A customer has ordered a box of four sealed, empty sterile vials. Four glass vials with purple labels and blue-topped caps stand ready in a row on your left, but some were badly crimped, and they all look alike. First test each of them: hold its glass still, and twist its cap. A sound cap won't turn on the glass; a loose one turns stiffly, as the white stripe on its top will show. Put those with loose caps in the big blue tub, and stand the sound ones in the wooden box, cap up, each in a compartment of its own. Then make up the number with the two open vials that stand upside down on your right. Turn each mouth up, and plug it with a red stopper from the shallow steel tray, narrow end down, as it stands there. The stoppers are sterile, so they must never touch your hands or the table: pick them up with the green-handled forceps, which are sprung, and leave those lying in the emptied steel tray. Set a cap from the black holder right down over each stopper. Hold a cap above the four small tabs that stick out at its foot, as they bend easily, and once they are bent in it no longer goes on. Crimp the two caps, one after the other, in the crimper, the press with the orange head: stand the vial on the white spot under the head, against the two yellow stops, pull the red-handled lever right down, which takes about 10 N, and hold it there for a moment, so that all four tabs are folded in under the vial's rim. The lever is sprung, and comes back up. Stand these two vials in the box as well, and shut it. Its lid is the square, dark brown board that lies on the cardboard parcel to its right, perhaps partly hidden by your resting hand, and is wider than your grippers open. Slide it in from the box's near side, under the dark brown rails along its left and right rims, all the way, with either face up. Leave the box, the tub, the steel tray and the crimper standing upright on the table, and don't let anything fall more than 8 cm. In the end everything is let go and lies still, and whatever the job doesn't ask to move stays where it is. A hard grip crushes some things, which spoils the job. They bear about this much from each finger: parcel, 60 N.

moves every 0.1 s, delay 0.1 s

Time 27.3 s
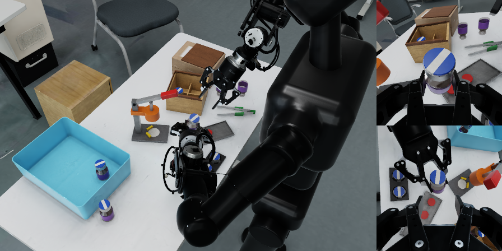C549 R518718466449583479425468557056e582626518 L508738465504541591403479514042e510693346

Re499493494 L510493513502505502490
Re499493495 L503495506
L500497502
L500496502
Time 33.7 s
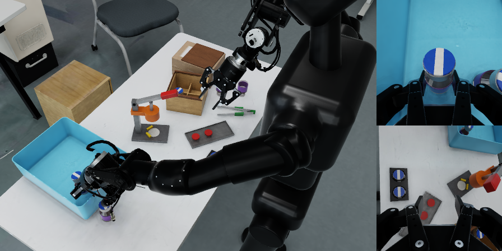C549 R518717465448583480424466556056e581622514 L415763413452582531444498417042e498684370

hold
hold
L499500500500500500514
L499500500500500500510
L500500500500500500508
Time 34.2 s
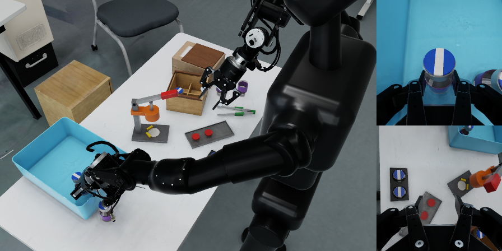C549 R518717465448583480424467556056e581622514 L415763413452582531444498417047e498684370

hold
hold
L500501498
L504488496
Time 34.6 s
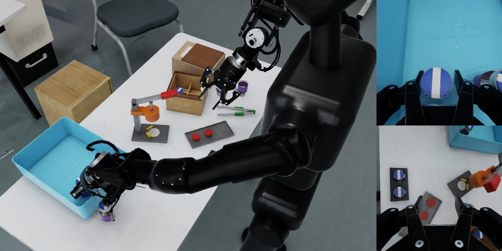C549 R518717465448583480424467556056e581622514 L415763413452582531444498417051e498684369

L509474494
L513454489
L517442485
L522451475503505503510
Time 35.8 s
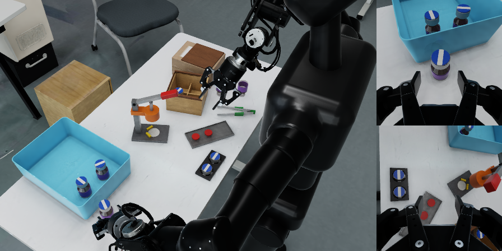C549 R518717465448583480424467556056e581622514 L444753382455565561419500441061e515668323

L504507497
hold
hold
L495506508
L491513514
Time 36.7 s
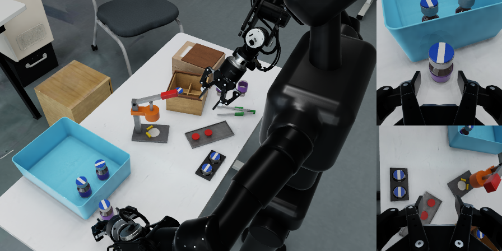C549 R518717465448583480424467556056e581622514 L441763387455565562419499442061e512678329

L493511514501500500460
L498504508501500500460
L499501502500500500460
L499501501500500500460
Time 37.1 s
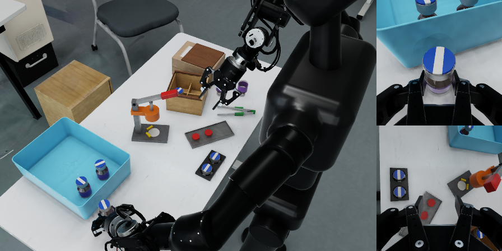C549 R518717465448583480424467556056e581622514 L438767392455564562419500442042e510683334

L500500501500500500460
L500500500500500500460
hold
L502488502
L503475503500501500490
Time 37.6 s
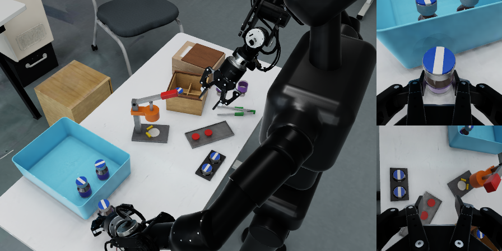C549 R518717465448583480424467556056e581622514 L438766392456565562419500442042e510682334

L516471519502507503490
L530474535504511505490
L545480548505514504490
L548483549505515505490
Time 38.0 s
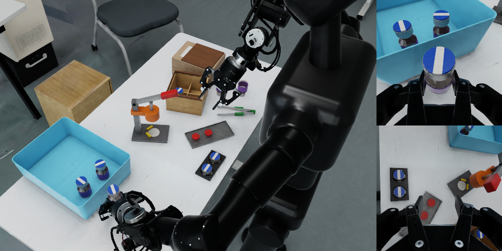C549 R518717465448583480424467556056e581622514 L448757402460561569413498451042e511677329

L549483551505516505490
L549483552505516505490
L549481553506516505490
L550481554507516505490
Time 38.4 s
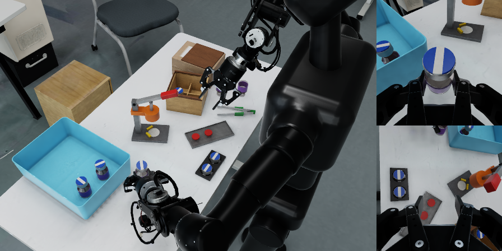C549 R518717465448583480424467556056e581622514 L468751423473555579404493472042e511677330

L549481554506516506490
L550481554506516505490
L550480555507516505490
L551481554506516505490
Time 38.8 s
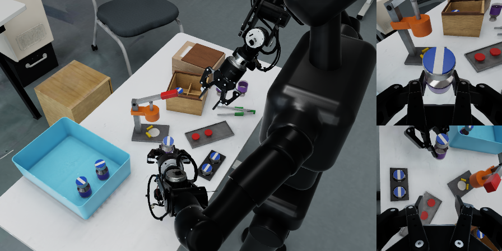C549 R518717465448583480424467556056e581622514 L488744444488547588401486494042e509682335

L551481554506516505490
L550480554506516505490
L538484542505512504490
L528486530504509502490
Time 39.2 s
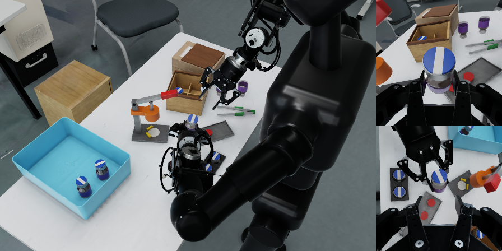C549 R518717465448583480424467556056e581622514 L507738464505541591403479515042e506688346

L513493515502504501490
L504496506
L500499501
hold
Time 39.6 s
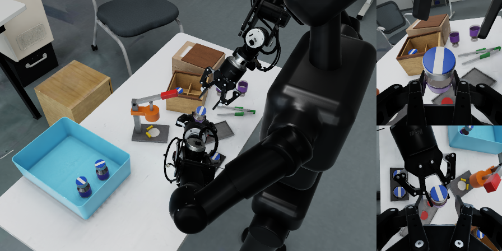C549 R518717465448583480424467556056e580622514 L512736470509539592405477519042e505690351

L500498501
L500498501
hold
R495508498
R490517495
R488521495
R488522495
R492514498500500500495
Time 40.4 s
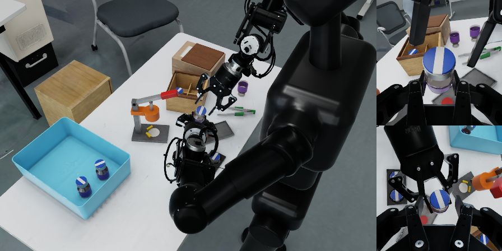C549 R514723463448583480424467556056e575625512 L512736470509539592405477519042e505690351

R497507499500500499495
R498502500500500500490
R499501501500500500490
R500501501500500500490
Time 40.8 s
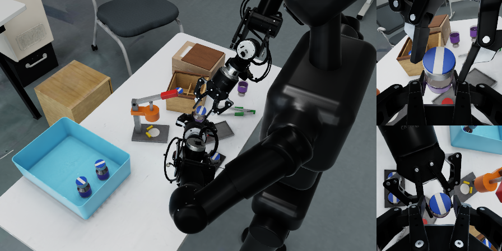C549 R513726463449583479424467556047e573628511 L512736470509538592405477519042e505690351

R500500501500500500490
R500500501501494498490
R501501500502489496490
R501501500503484494490
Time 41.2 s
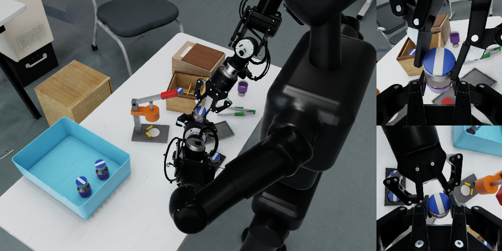C549 R513726463451584477420468551037e573627511 L512736470509539592405477519042e505690351

R501501500504479492495
R501500501504478491495
R501500501504478492495
R500501500504481494505
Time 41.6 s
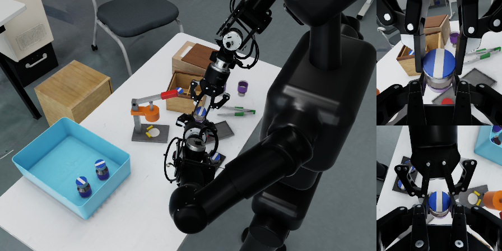C549 R513726463469590469406476523037e572625508 L512736470509538592405477519042e505690351

R500501499503484494500
R500500499502491496500
hold
hold
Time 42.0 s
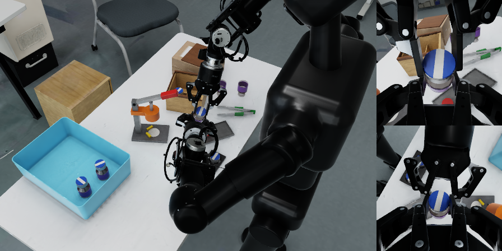C549 R513726463481593468402482505037e569626504 L512736470509538592405477519042e505690351

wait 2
L500501500500500500520
L500500500500500500520
L500501500500500500517
L500502499
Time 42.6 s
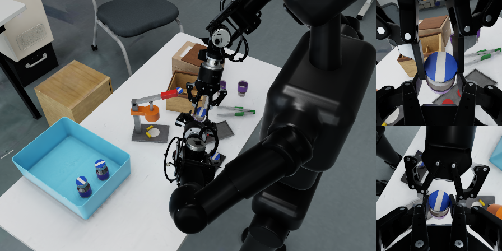C549 R514726462482593468402482504037e568626504 L512735470509538592405477519059e505690351

L500502499
L500502499
hold
L498497488
L497492477
R496498515498510502500 L496490474
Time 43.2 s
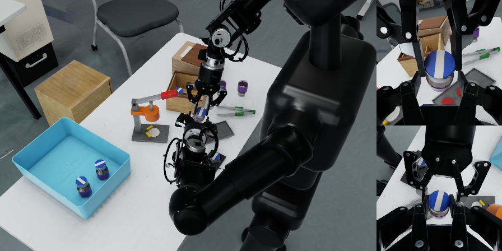C549 R514726462482593468402482504036e569626505 L512734467510538592405477520061e505689349

R492496528496520503500 L496490475
R489495544494530503500 L497495485
R488494551492535504500 L498499495
R487495556492537504500
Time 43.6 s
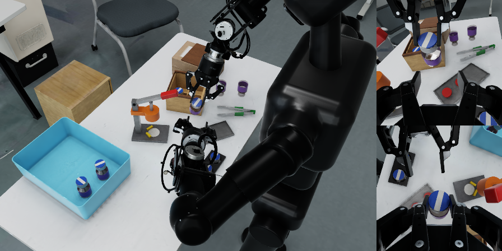C549 R509724475467590470409479537036e575626512 L511732460509538592405476519061e506684342

R488497555492537504500
R488500554493537504500
R488503553493536504500
R487506553492536505500
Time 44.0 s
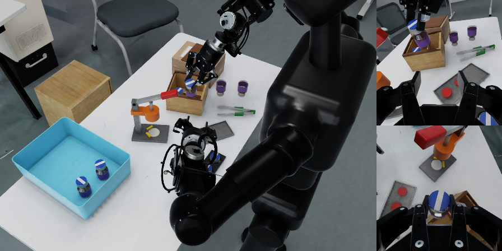C549 R503723498449584484444481580036e583630521 L511732460509538592405477519061e506684342

R487509555492536505500
R488511554492536504500
R487512553493536504500
R489511543495529504500
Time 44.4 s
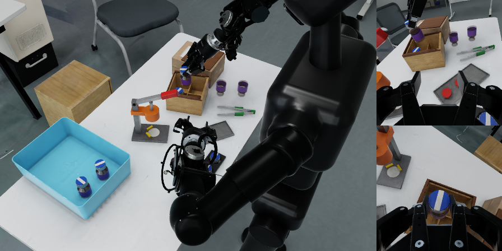C549 R498727521440580506495489599036e585636525 L511732460509538592405477519061e506684342

R491509531495522503500e495519503
R495505515497511501500
R498502504499503500500
hold
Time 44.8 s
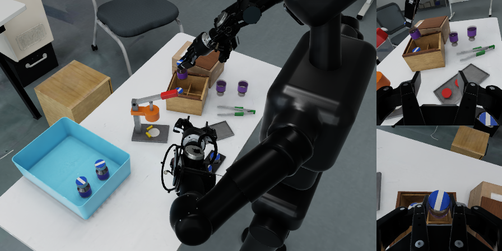C549 R495730532441579517521495598036e584642526 L511732460509538592405477519061e506684342

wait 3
R501511500501500502500
R502522500501500504500
R504534498
R503539498
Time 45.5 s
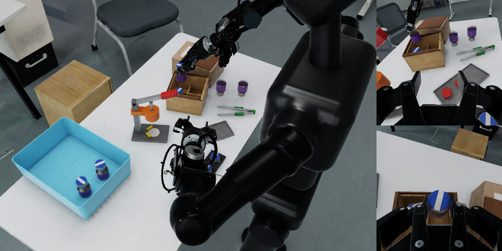C549 R495735532438576518522495597036e583646527 L511732460509538592405477519061e506684342

R501538498
R501537499
R501527499
R501518499
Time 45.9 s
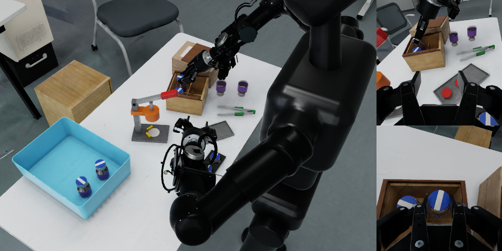C549 R495750532438577518522495597036e579655525 L511732460509538592405477519061e506684342

R499509499500499501514
R500505499500499500510
R501502500500500500506
R501502499
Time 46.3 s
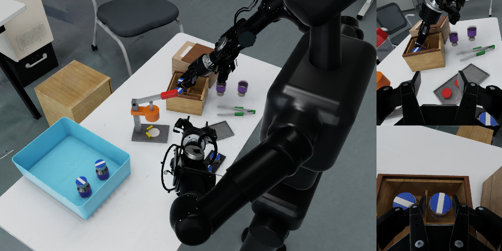C549 R495753531438576518521495598047e578658525 L511732460509538592405477519061e506684342

R501502499
R502502499
R501501499
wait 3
R505488499
R509476498
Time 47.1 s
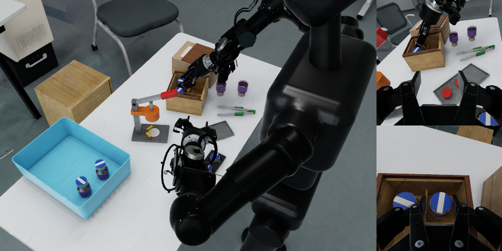C549 R496753531438576517521495598047e579657525 L511732460509538592405477519061e506684342

R521468501500499500516
R534468502500498499516
R551482507500498498510
R561494509499497499500
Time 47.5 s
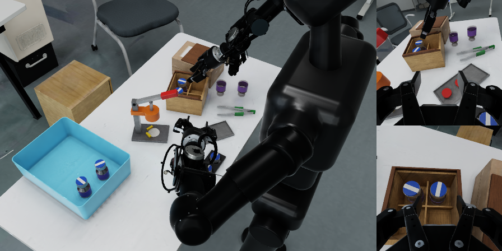C549 R507742530439577516518495598061e589648530 L511731460509538592405477519061e506684342

R567502508498496497500
R567501508498495496500
R566501506498493496500e561493503
R566503506498492495500e562496498
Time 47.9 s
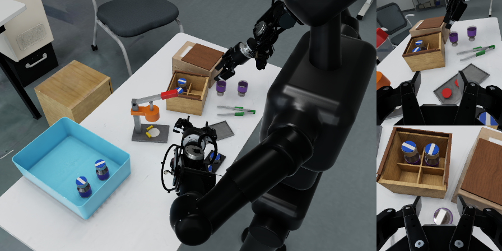C549 R533743532441580508508496600062e610642534 L511731460509538592405477519061e506684342

R566505505497492494500
R565506504497491493500
R548503504498493495500
R533501505499496497500
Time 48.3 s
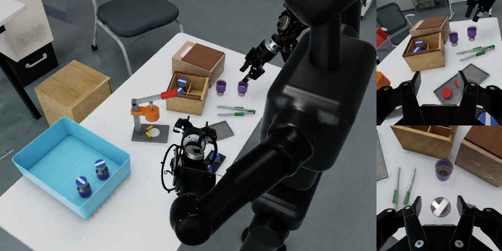C549 R560745532449586496493500600062e631641531 L511731460509538592405477519061e506684342

R515500504
R504500504
R499499502
R499499501
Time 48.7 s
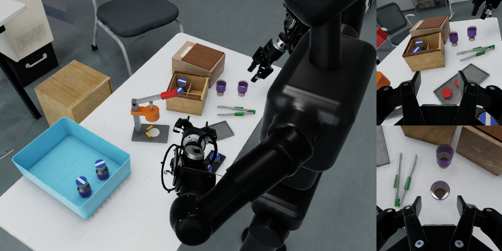C549 R566746533451587495490500600062e635641530 L511731460509538592405477519061e506684342

hold
R499499501
hold
R493509501
R487520500
R487529497
R487531496
R492521496500499499495
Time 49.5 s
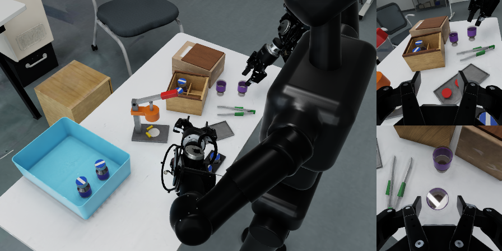C549 R560753534449586495491500600062e625643533 L511731460509538592405477519061e506684342

R497510497500499499495
R500504499500500499490
R500502500500500500490
R501501500500500500490
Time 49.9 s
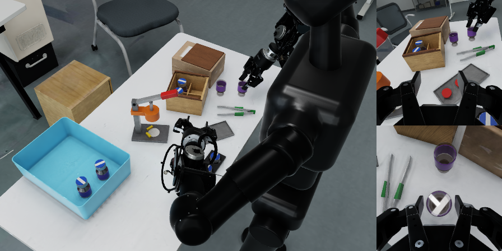C549 R558757533450587495490500599053e619645535 L511731460509538592405477519061e506684342

R501501500500500500490
R501501499500500500490
R501501499500500500490
R501500500500500499490
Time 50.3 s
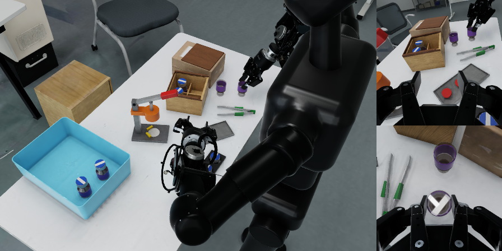C549 R559757533450586495490500600042e619645535 L511731460509538592405477519061e506684342

R501500500500500499495
R500500500500500500495
R500500499500500500495
R499488498499500501505 L501499500501498491500
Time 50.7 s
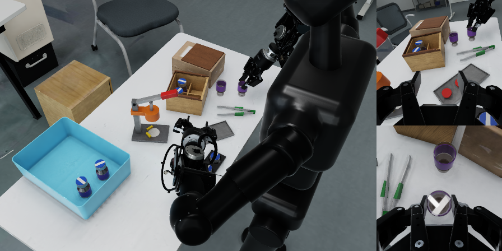C549 R559757533450587495490500600042e620645535 L511731460509538592405477519061e506684342

R499476498 L501498499502497482500
R485467486493500511500 L500497499503495474500
R473465472487500521500 L499496500504494468500
R469467463484500526500 L500497500504494466500
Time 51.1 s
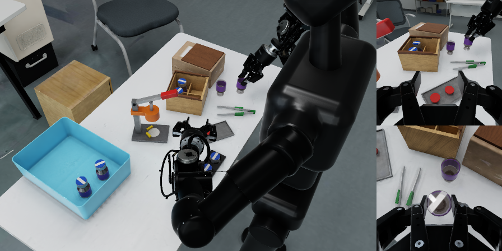C549 R555747528441580488489507599042e625643533 L512730460515530594401507514061e507686341

R469470459482499527500 L500497500504493466500
R468471456480498527500 L501497500504493466500
R468472456480498527500 L501498500504494466500
R468473455481498527500 L501498500504494466500
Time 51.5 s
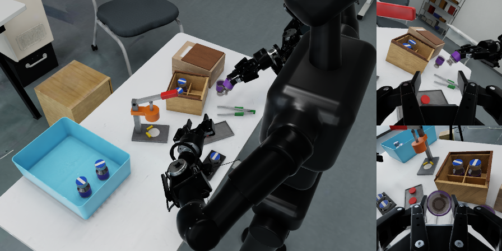C549 R540733512415544470481527594042e622649535 L512727460518515597416555507061e511691341

R468473453481498528500e479552501 L501498500504494465500
R468475452482497526500e483559495 L502498500504494465500
R469478453482498524500 L502498500504494466500
R468488450487499517500 L502497499504494466500
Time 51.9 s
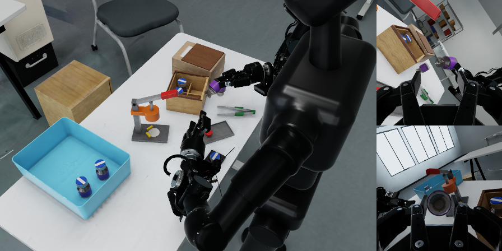C549 R526720493408498462465540584042e613669534 L512725460512500599454589506061e516697341

R469497448492500509500 L502497499504494466500
R476500460496500504500 L503497500504494465500
R483501469 L504497501504494465500e528518497
R491501485e503516491 L504497500504496473500e528517497
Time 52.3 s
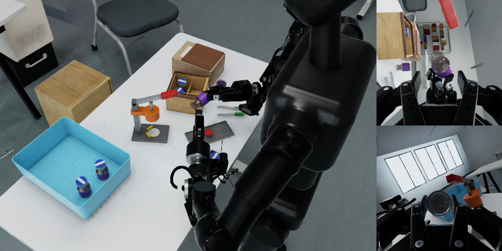C549 R516719475409484462459543580042e607686528 L512724459500491600503600509061e522702340

R497498494e513512494 L503497500503496479500
R499500503 L501499500501498489500
L503499501
hold
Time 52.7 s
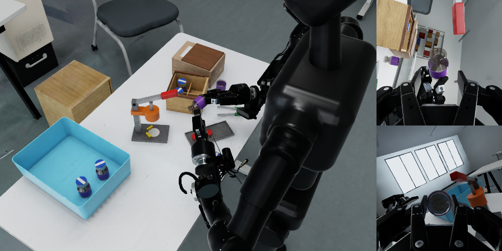C549 R514719472409483462459544580042e609690526 L512723459493488599526596513061e529706340

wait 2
L500500512501500499500
L499499524
L499496532
L499495534e507516528
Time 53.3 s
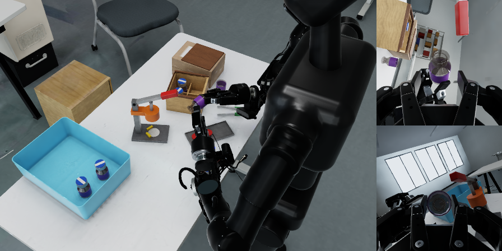C549 R514719473409483462459543580042e609690526 L512723465492488599527595514061e529708344

L500496522501500499460e511513519
L500496510501499498460
L501501503500500500460
L501501501500500500460
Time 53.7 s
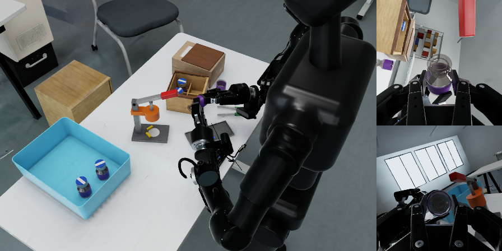C549 R514719473409483463459543580042e609690526 L511721473492487599528595515042e531712351

L501500500500501500460
L501500501500501500460
hold
hold
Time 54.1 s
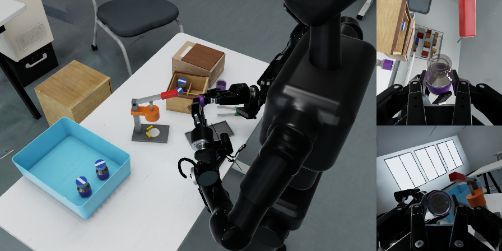C549 R514719473409483463459543580042e609690526 L511722473492487599528595515042e531712351

hold
R501499499500500500520
R501499499500500500520
R500500500499500500514
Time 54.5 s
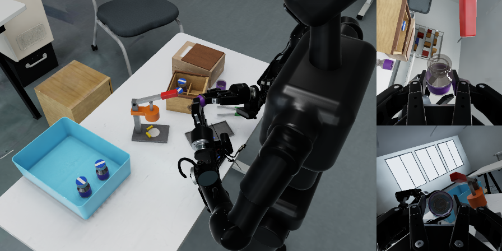C549 R514719472409483462458543580054e609690526 L512722473492487599528595514042e531712351

R499502502 L499498500
R500502502 L499498500
hold
hold
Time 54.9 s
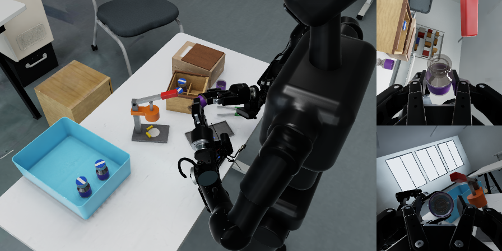C549 R514719473409483462459544580062e610690526 L512722473493488599528595514042e531712351

R511502505
R523504510
R529513526506501491500
R529519539512501482500e542462516
R524520552517501477500e541449516 L494505494497501509490e499498496
